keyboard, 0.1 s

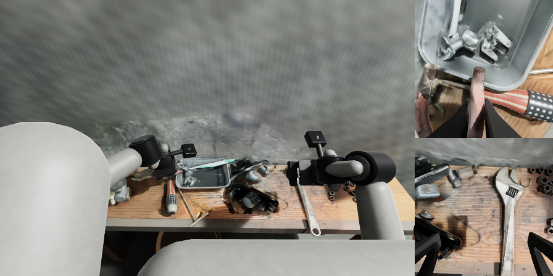R 284 516 353, -2 85 53, 100 1 3, 89. L -131 595 413, 15 97 17, 34 11 -94, 15. Base. Camera 671, -1 71 70, 100 1 0

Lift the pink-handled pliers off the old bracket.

L> r1 s2 q4 x15
